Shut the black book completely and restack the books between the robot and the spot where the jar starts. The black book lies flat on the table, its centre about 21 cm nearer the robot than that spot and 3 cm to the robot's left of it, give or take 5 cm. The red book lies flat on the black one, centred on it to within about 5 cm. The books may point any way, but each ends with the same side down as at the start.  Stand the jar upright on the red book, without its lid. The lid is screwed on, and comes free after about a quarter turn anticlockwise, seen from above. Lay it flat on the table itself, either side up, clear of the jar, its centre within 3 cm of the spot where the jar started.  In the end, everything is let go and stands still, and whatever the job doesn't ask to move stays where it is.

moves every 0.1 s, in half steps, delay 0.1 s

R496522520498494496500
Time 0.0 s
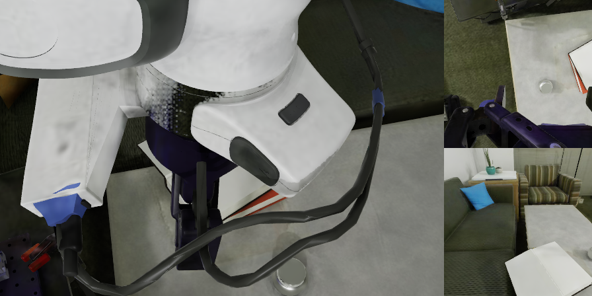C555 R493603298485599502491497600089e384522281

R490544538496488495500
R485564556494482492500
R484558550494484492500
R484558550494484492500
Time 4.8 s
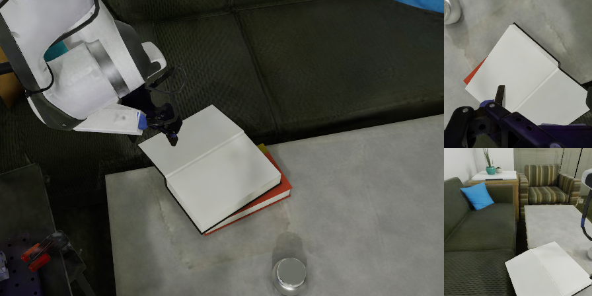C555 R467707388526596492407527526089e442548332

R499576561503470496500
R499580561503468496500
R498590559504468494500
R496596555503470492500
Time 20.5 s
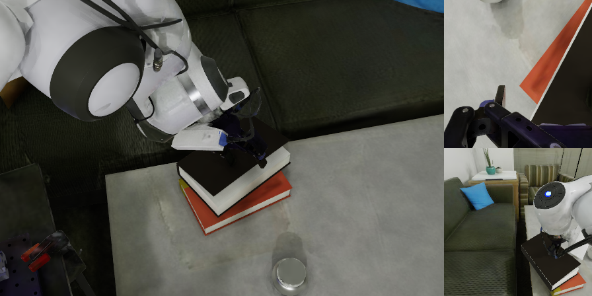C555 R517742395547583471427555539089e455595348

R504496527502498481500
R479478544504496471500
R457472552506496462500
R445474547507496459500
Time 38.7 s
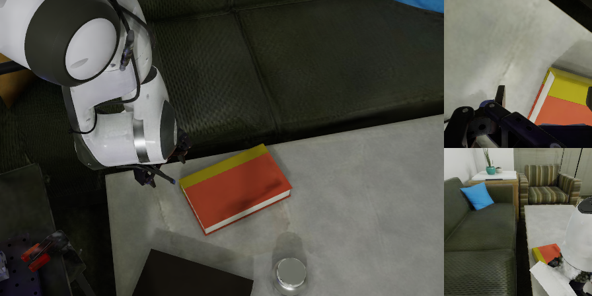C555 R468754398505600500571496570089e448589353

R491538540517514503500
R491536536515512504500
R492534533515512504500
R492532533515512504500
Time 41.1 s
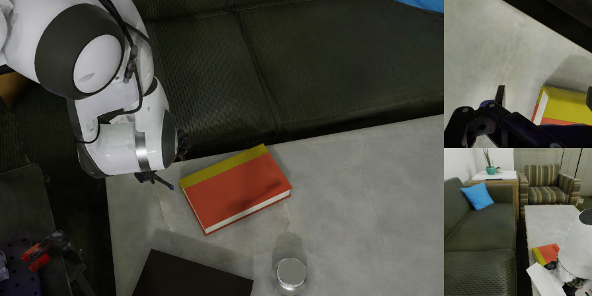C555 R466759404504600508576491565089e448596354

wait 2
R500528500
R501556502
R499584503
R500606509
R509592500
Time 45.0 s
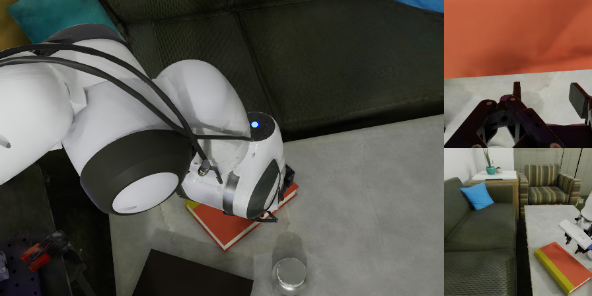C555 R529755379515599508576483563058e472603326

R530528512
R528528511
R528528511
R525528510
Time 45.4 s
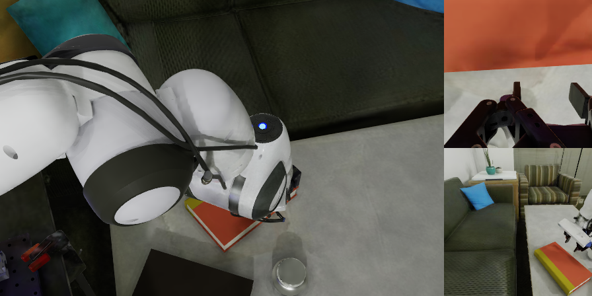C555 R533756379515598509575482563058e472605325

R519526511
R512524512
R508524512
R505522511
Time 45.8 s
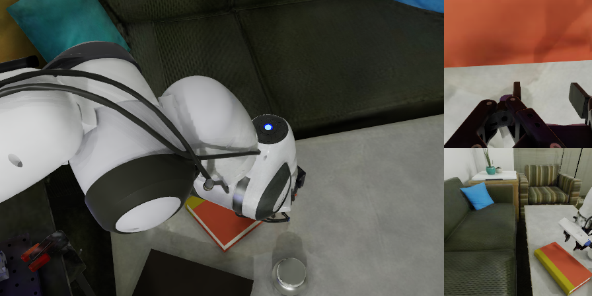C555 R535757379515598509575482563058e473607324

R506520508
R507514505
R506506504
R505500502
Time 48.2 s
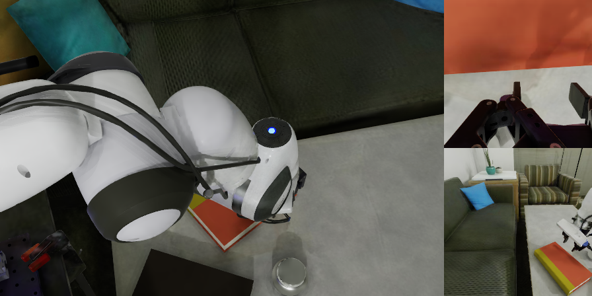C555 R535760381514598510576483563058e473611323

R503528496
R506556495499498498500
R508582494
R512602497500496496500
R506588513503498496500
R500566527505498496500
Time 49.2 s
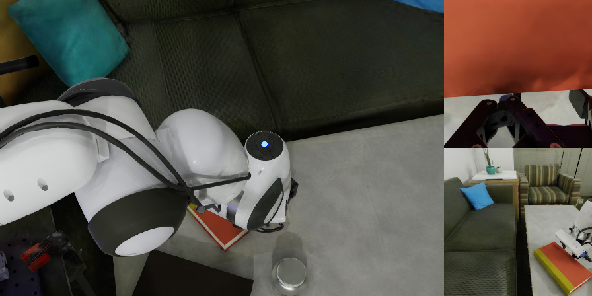C555 R533771381514599509573484566058e470622324

R489514572502478495500
R486516576503476496500
R486518576503474496500
R486518576503474496500e466548526
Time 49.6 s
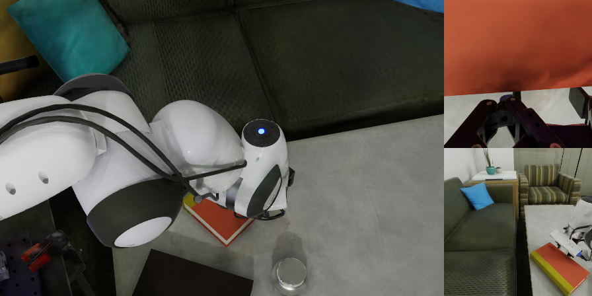C555 R532770388514599509566484573058e468624327

R486518571502476495500e466548526
R483518571502476495500
R482520567502476495500
R480520563503476496500
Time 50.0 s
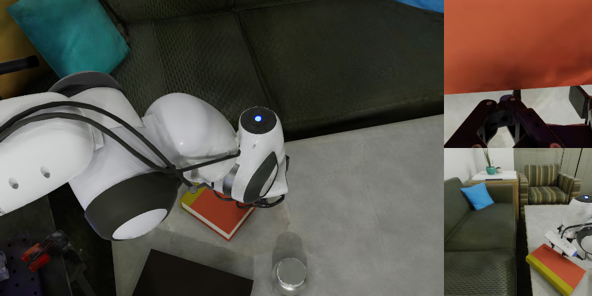C555 R531769396514598510557483581058e466626330

R477522562503476496500
R476522561503478496500
R474522560503478496500
R471522559503476496500
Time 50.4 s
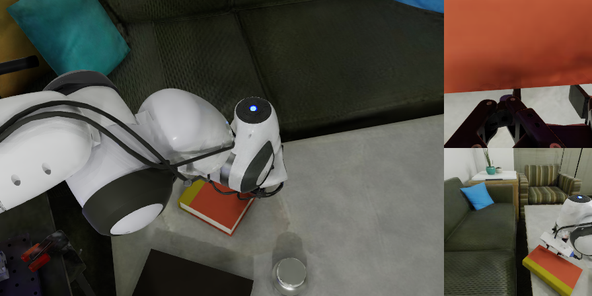C555 R529769402515598511547483586058e463627332

R472522556503478496500
R474522551503480496500e465542519
R476522543503484496500e467542519
R480522532501488497500
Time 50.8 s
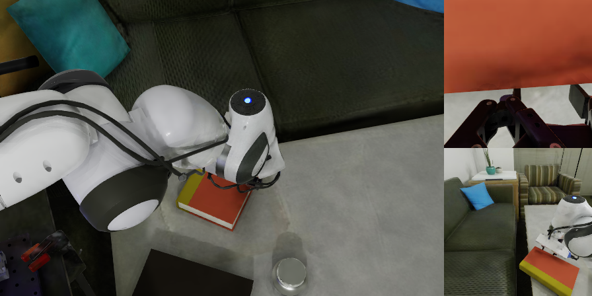C555 R526769408514598513538483591058e461629334

R481524529501490497500
R482524527501490497500
R480524528503490496500
R478524528503490496500
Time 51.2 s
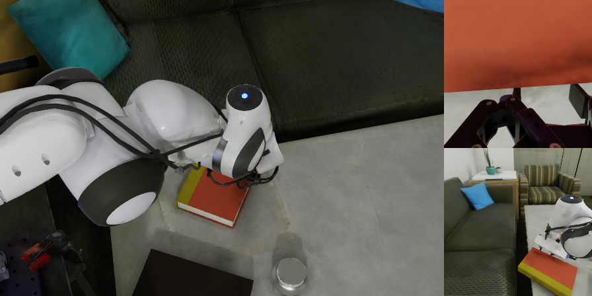C555 R525768411515598513534483593058e460630336

R480524528502490499500
R482524522502492499500
R485526519
R485526514
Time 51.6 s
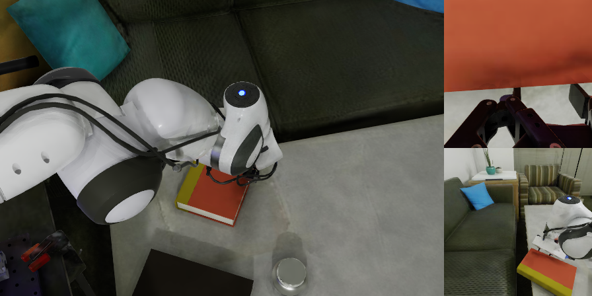C555 R524768413515598513530483594058e459630337

R486524513
R486524513
R486524512
R487522511
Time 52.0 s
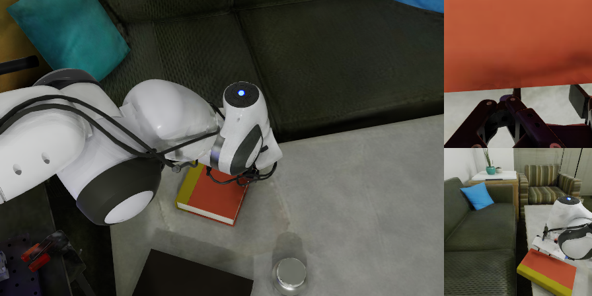C555 R524769413515598513529483594058e458632337

R491518509
R495510509
R497504508
R499498507
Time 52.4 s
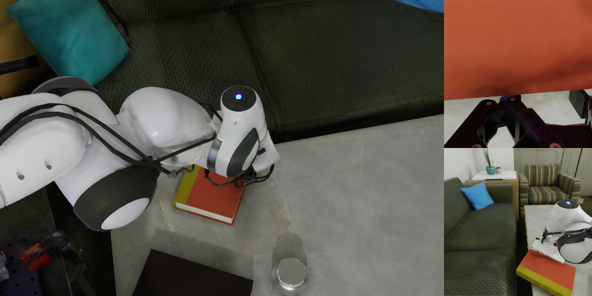C555 R523772414515598514528482594058e457635336

R500500500500500500500
R500500500
hold
hold
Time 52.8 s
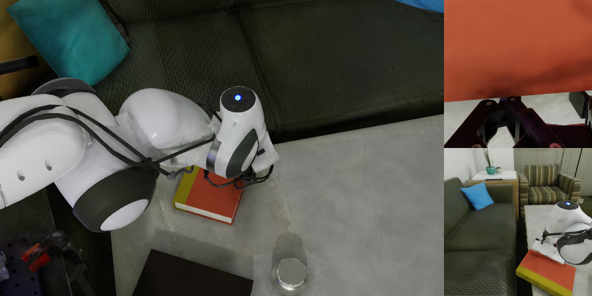C555 R522772414515598514527483595058e456635336

R502496499
R503496501
R503496501
R496488506501498497500
R490480512501494497500
R484478521500490496500
R479478526500486496500
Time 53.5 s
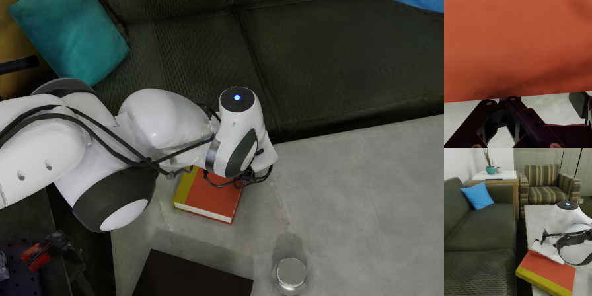C555 R521773414514598514526483595058e456636337

R477478529499482494500
R478478528499480494500
R478480528499480494500
R477480527499480494500
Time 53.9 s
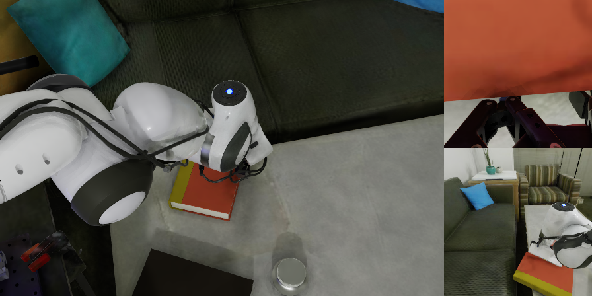C555 R517772419515598514519483597058e454635338

R477480527499478494500
R477482527499478494500
R473482522500480496500
R469482519500480496500e498462523
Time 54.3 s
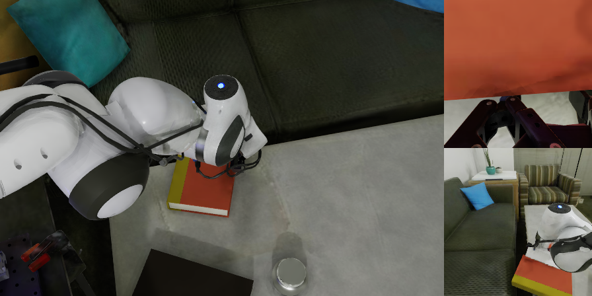C555 R514772423515598515511484598058e453635340

R490462512500486496500e511444522
R514442502500490496500
R522404496499496498517
R526372489499498498517
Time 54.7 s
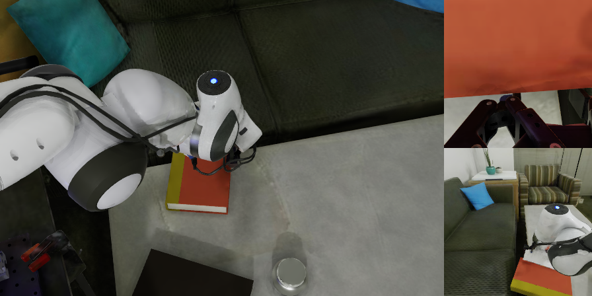C555 R510770426515598516504483599059e452632342

R527346482499500498529
R526332472499502498520
R521366461497504499512
R517406454497504499500
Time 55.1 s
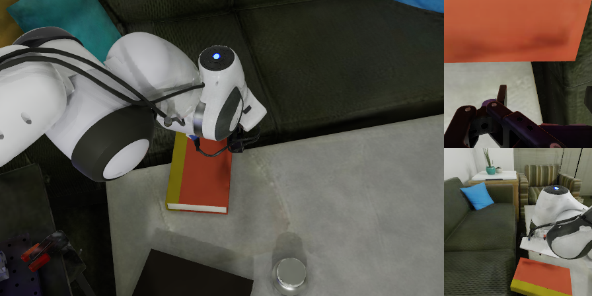C555 R512754430515597517501482598088e456618345

R514444451497506499500
R513468454499506498500e508442498
R516476461500506496500
R521474470500506496500
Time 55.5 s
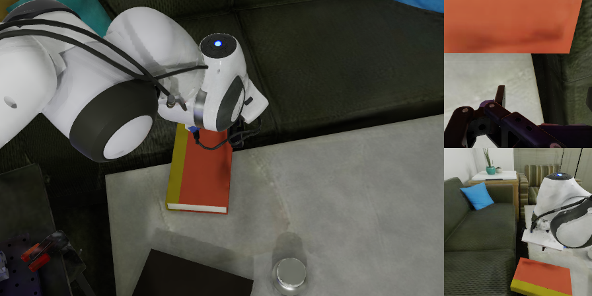C555 R512748427514598517502483599090e458608345

R517474476
R505480484
R493490490
R488502493
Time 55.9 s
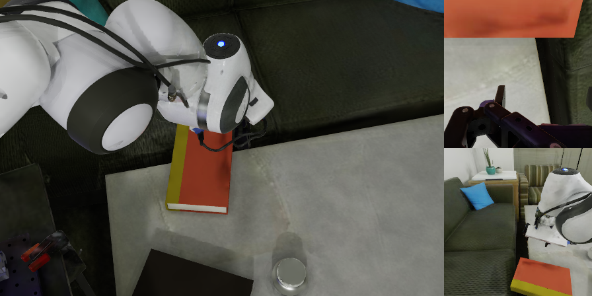C555 R515744425516597516503483599090e458604345

R487508497
R494510501
R499508503
R504504505
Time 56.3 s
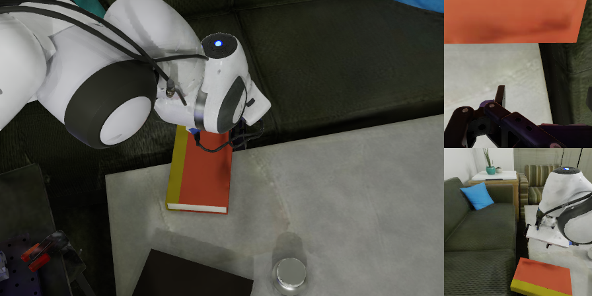C555 R513744424515598515503484599090e458603345

R504504505
R504504505
R505504506
R504504505
R504504505
R504504505
R504504505
R502506504
R501506502
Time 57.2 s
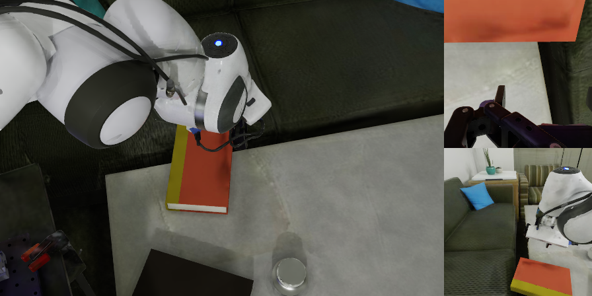C555 R514744424516598516503484599090e458603345

R501504502
hold
hold
hold
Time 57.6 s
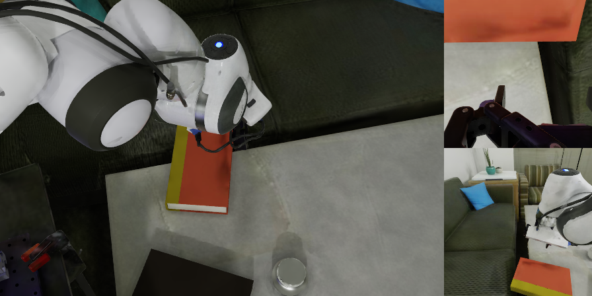C555 R514745424516597516504484599090e458604345

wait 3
R493500499498496501500e500498500
R483504497496492500500e499496503
R467510496490484498500e494496505
R449518492483474497500e491494509
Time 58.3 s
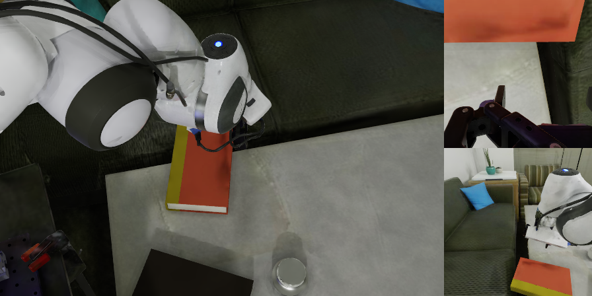C555 R514745425516597516502484599090e458604345

R429524483476464496500e488492512
R417528476471458494500e486488516
R412528470467450492500e482486518
R409526464463444487500e478484520
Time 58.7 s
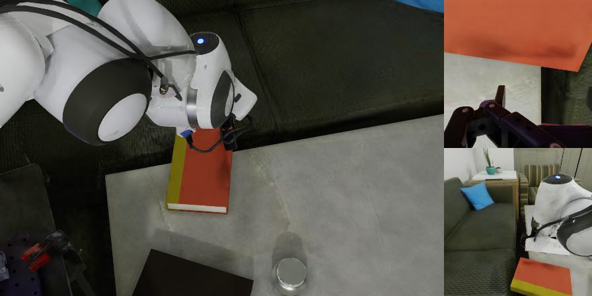C555 R504749425516598509484494599090e455605347

R413522458461440484500e476482523
R418518456461436479500e474480524
R427512456461434475500e470476526
R438502459461432470500e469474524
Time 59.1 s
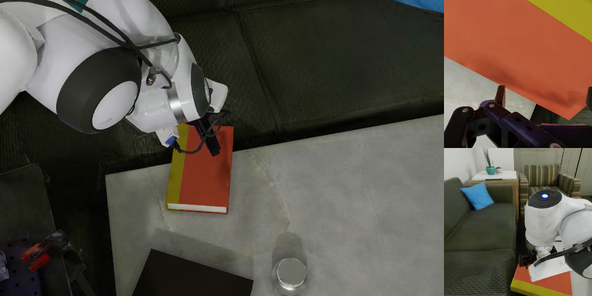C555 R491754421523597497454514588090e452604351

R447494466464430467500e468472525
R457484476466430463500e468470525
R464474486470430461500e465468524
R470466499475430459500e467466523
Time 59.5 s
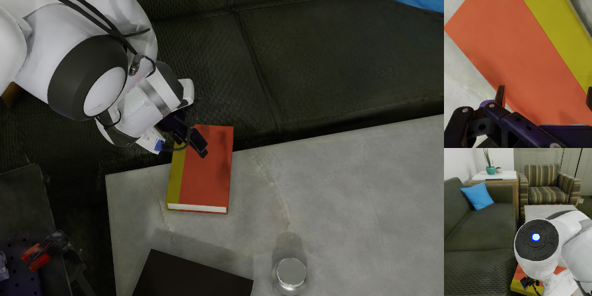C555 R482757418541591492430537561090e446604355

R475458512480430459500e466464521
R476452523484432459500e468462520
R476446532490436461500e469462518
R473444540494442465500e472462516
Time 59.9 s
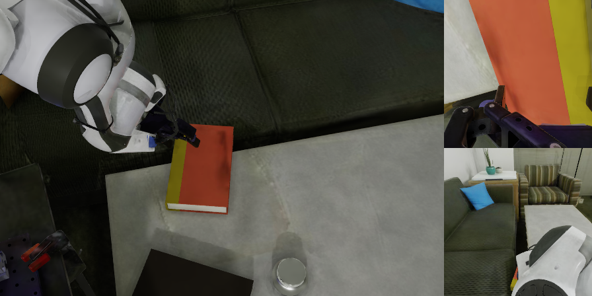C555 R478755421560580501423557529090e441604358

R471444541498446468500e474462515
R471446541499454471500e478462511
R473450536502460477500e482464509
R476456528503468483500e487466506
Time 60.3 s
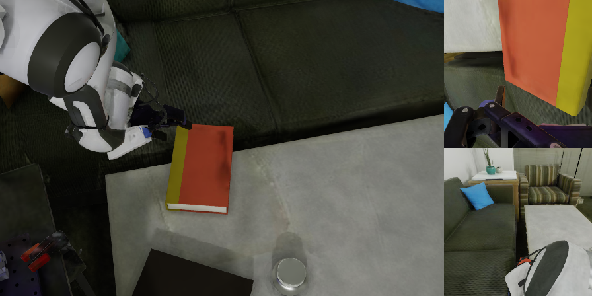C555 R474751428569570516428569507090e437603361

R481462516503478487500e491468504
R488468503503488492500e496470502
R492472497503492496500
R493474495504494498500
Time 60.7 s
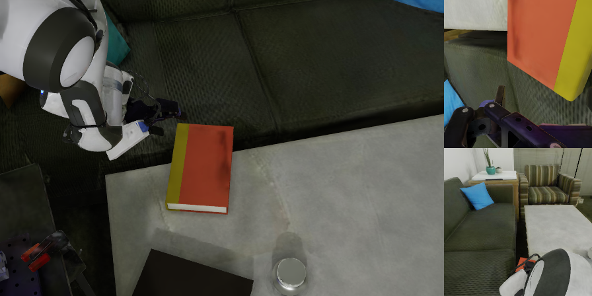C555 R472749432571566524432573500090e436602362

R495476494
R495476494
R496480491
R497486488
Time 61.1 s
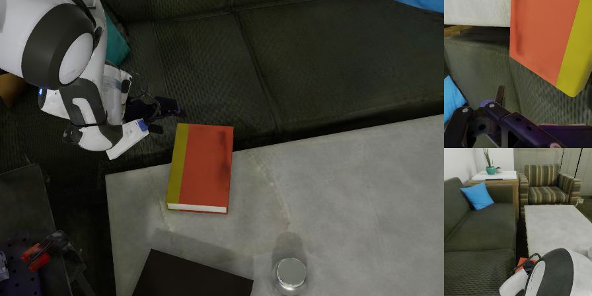C555 R472747433571565526432574500090e435600362

R497494490
R500500491
R503504496
R502506499
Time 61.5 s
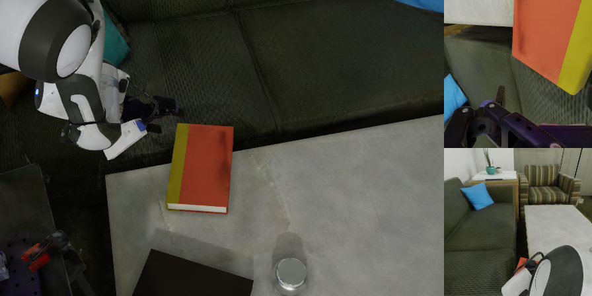C555 R471745431571565526432574500090e436598361

R501506502
R500506504
R500506504
R500506504
R500506504
R500506504
R500506504
R500506504
R500506504
R499506503
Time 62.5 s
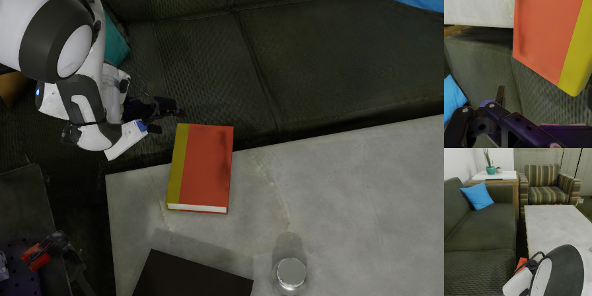C555 R472745431571565526432574500090e436598361

R499506503
R498504501
hold
hold
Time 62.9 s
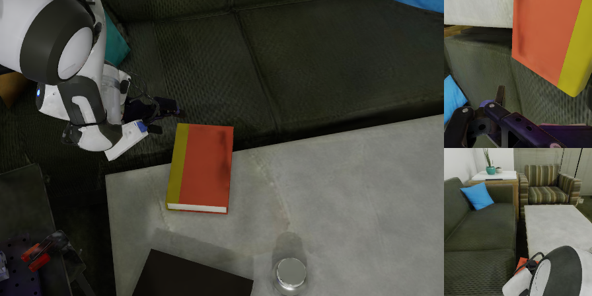C555 R472746431571565526432574500090e436599361

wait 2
R502530499
R504560498
R505576497500502500500
R507594496
R509602500
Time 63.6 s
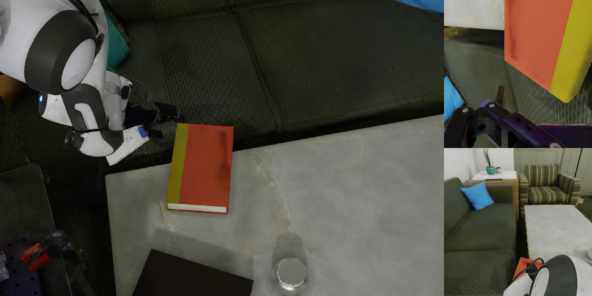C555 R471752431571566526432573500090e436604361

R511588504
R510584506
R509580509
R505558511
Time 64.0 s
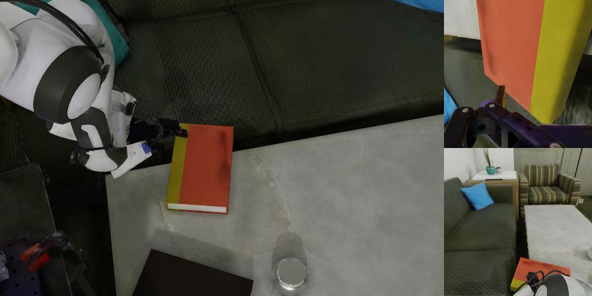C555 R472764429571565525432573502090e435617360

R518546514502498490500
R529532515504496485500
R537524515504496480500
R538514515504496480500e464548500
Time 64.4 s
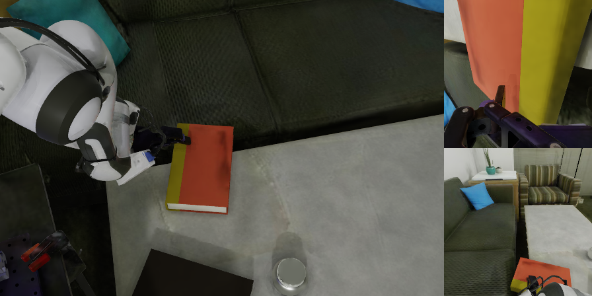C555 R475771429573563525434575503090e433625359

R534508515504498485500e467538501
R528502517505498487500
R523498515504500489500
R521498512505502491500
